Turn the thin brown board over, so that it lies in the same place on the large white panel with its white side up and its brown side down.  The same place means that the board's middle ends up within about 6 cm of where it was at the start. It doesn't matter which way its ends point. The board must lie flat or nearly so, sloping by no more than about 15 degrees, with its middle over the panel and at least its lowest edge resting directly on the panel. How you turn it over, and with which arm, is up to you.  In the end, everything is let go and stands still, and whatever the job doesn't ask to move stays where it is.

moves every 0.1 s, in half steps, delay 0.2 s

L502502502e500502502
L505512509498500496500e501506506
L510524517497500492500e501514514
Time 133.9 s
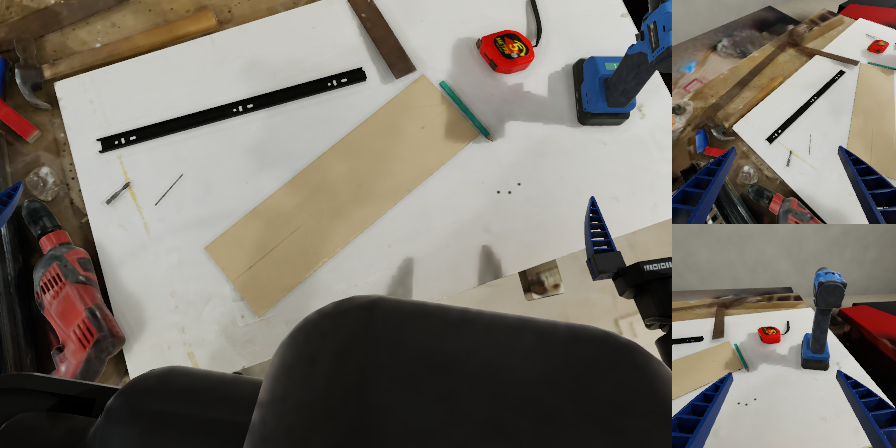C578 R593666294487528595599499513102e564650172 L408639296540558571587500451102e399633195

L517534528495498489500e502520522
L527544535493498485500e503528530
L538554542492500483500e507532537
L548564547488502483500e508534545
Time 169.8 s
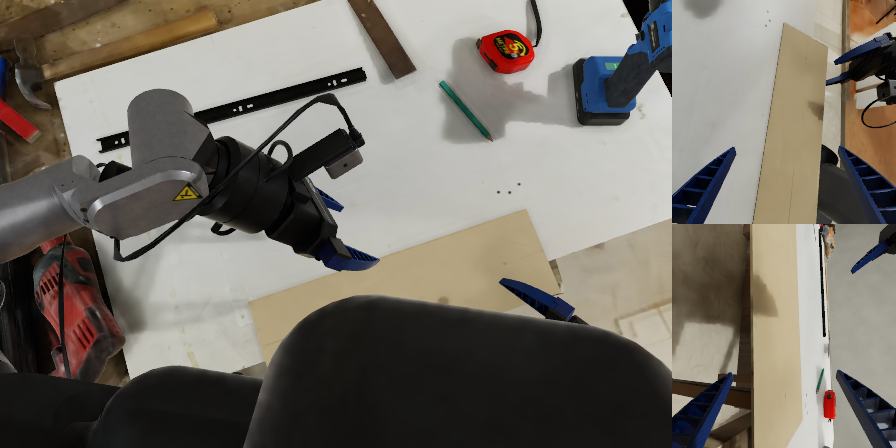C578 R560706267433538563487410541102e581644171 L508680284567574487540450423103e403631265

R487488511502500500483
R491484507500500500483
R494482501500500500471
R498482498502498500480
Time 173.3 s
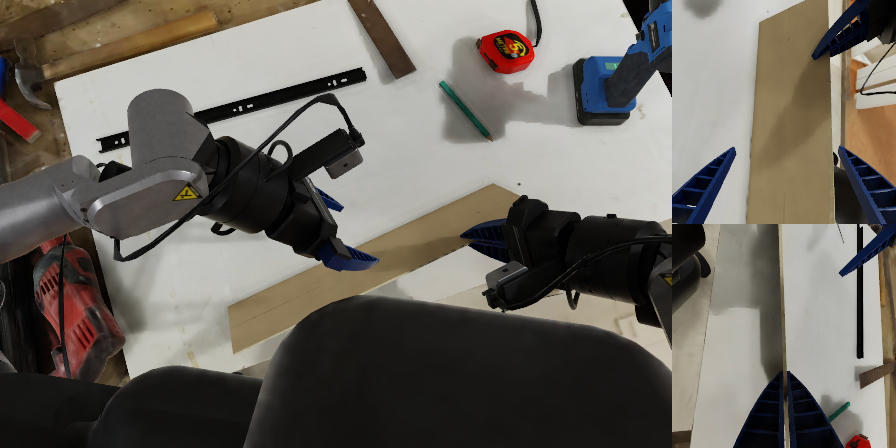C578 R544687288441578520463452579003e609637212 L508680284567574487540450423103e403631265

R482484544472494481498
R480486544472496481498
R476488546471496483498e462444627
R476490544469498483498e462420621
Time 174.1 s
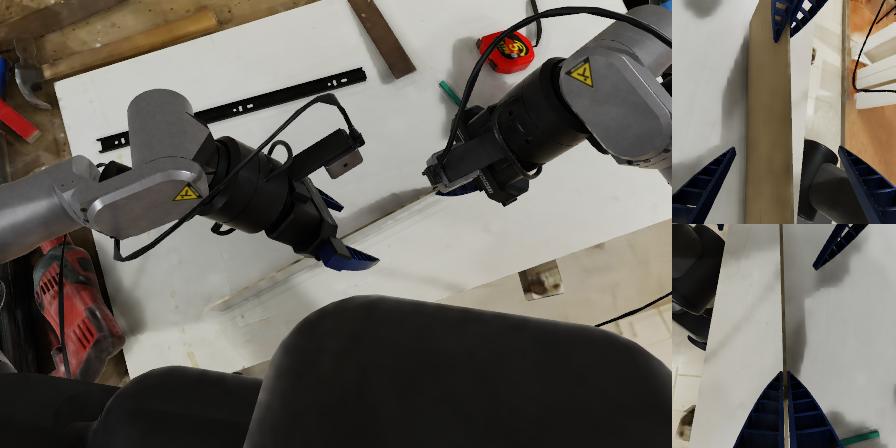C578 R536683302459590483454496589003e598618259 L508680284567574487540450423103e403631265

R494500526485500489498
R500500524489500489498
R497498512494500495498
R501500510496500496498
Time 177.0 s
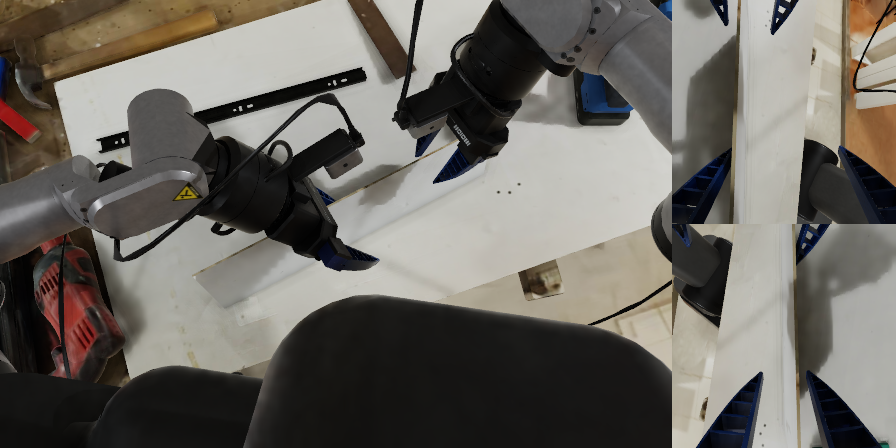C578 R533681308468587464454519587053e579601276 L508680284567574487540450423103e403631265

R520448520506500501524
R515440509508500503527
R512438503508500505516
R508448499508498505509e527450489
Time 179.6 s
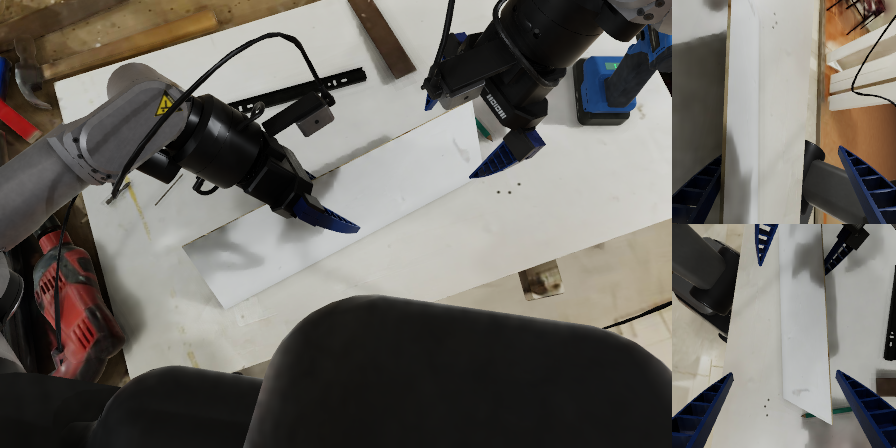C578 R537663311466589470454512588101e586586273 L502683294573563474534433434103e406634266

L497512516494500495500
L494514518496500496500
L495518516e509496513
L497520516e507492513
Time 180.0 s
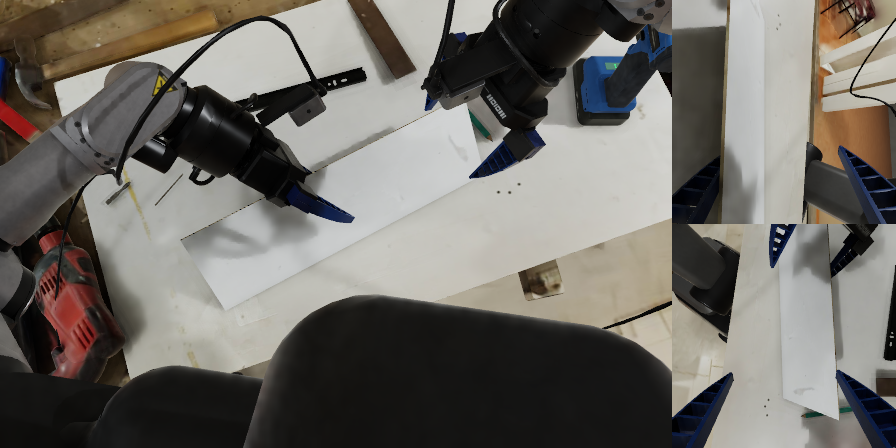C578 R537663311466589470454512588101e586586273 L501686297575560471533429437103e408635267

L493522513
L493522513
L497522510
L499524508
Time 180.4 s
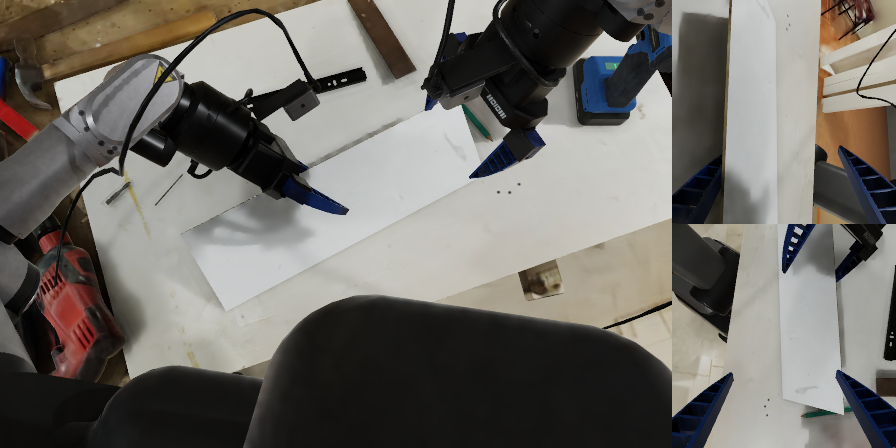C578 R537663311466589470454512588101e586586273 L499690301575559472533429438103e410635269

L499524508
L497524506
L497524506e511498511
L499526506e511496511
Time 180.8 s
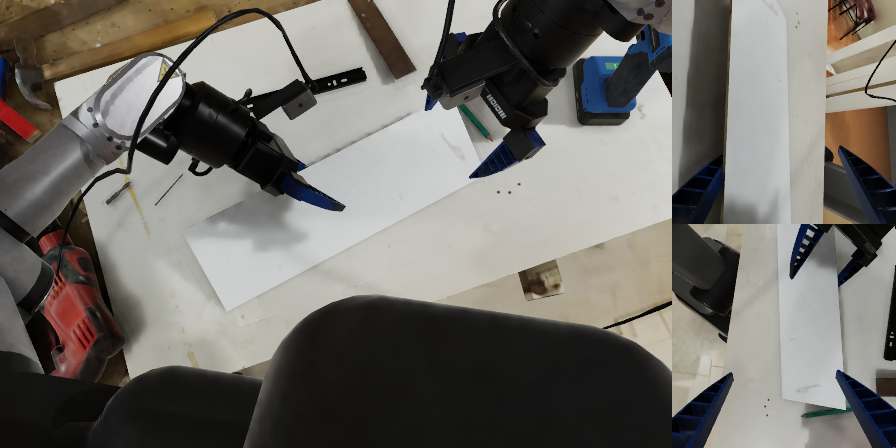C578 R537663311466589470454512588101e586586273 L498695303576559472533429438103e413636270

L495522512
L493520511
L491510515
L488502519
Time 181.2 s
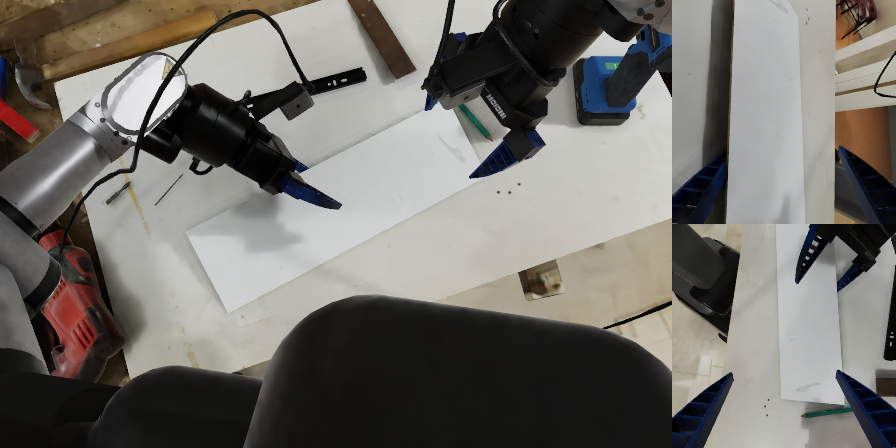C578 R537663311466589470454512588101e586586273 L497700305575559472533429438103e415636271

L488496521
L488494523
L491486515
L491478509e491478513
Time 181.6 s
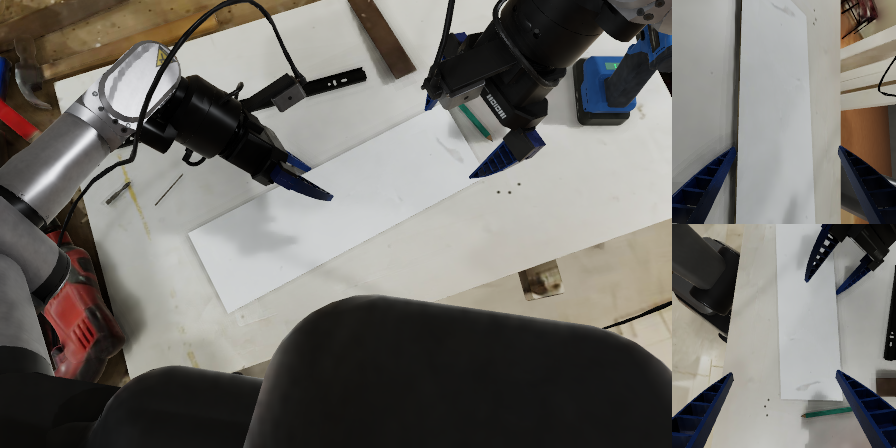C578 R537663311466589470454512588101e586586273 L494700309575559471533429438103e416635273

L489474505e483472510
L488478503
L490476501
L490474501
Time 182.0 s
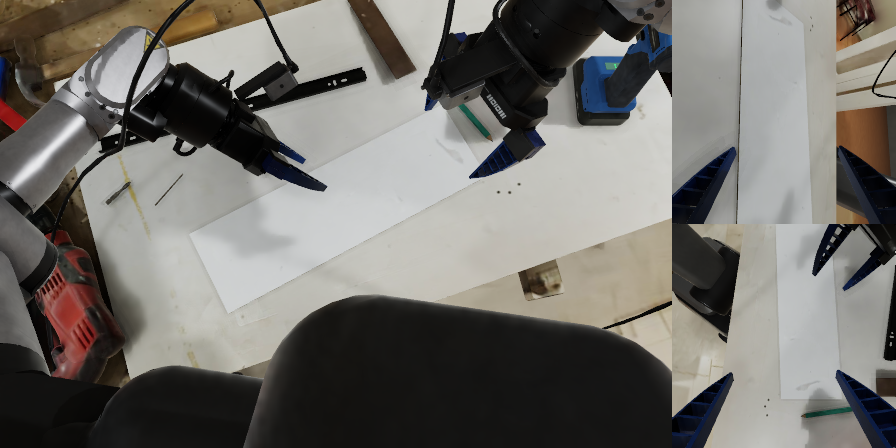C578 R537663311466589470454512588101e586586273 L492696310576559471532428438103e414632275

L490472503
L492472503
L492472503
L490472501e485472507
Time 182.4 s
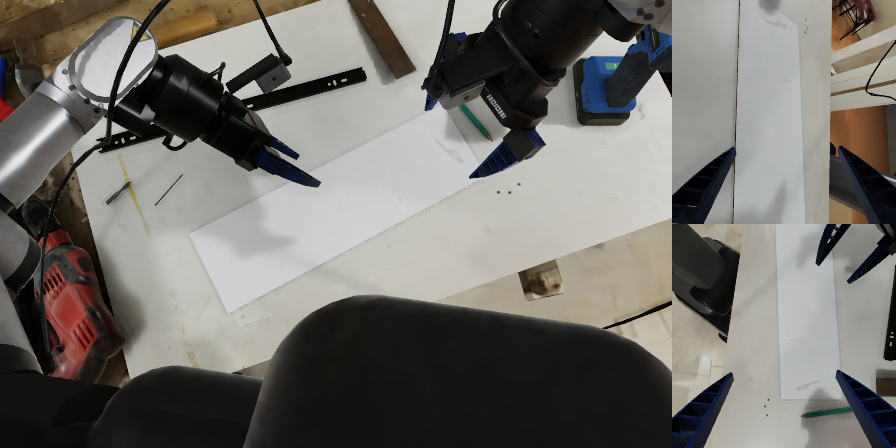C578 R537663311466589470454512588101e586586273 L490691310575559471532429438103e412629275

L494484501e489478507
L496498500
hold
hold
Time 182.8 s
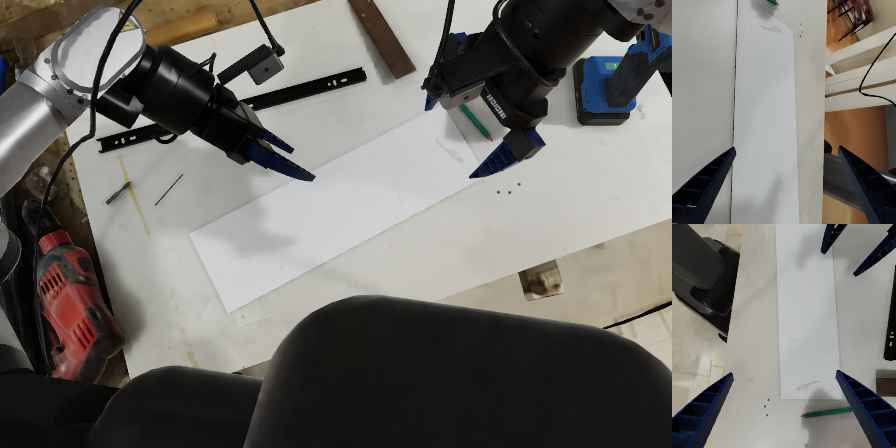C578 R537663311466589470454512588101e586586273 L489687311575559471532429438103e409625275

hold
hold
hold
hold
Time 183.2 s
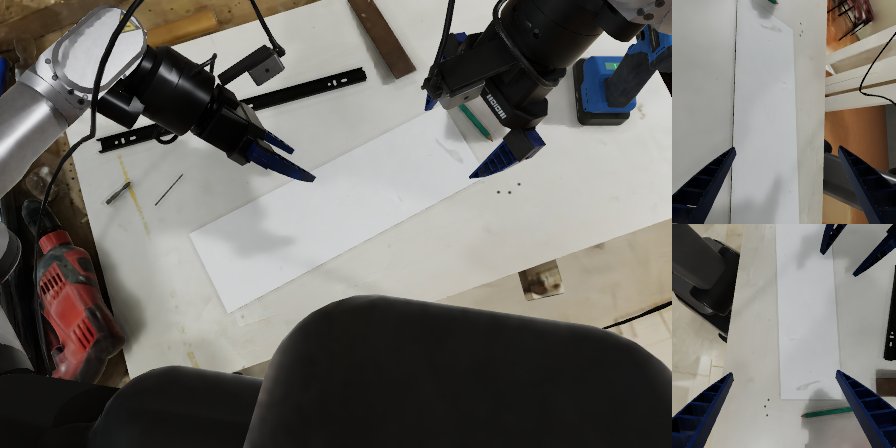C578 R537663311466589470454512588101e586586273 L489687311575559471532429438103e409625275

hold
hold
hold
hold
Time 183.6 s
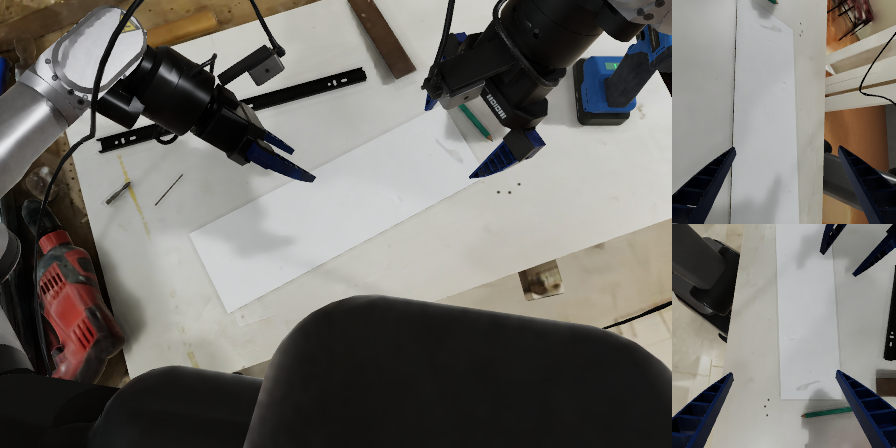C578 R537663311466589470454512588101e586586273 L489687311576559471532429438103e409625275

hold
hold
hold
hold
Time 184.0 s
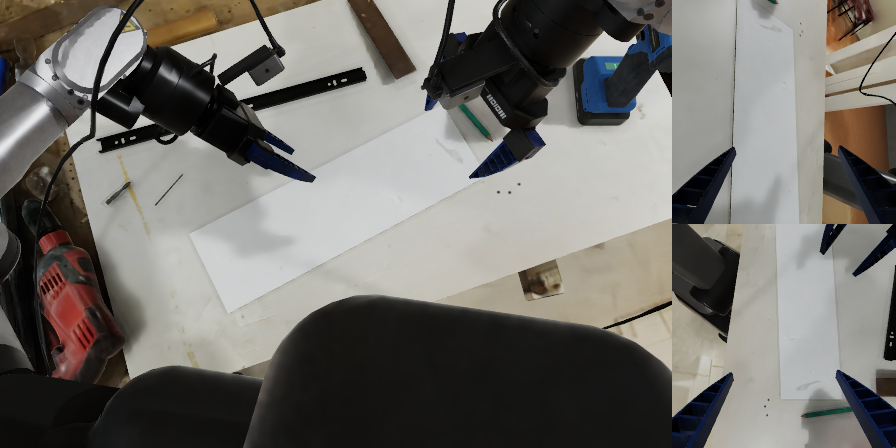C578 R537663311466589470454512588101e586586273 L489687311576559471532429438103e409625275

done
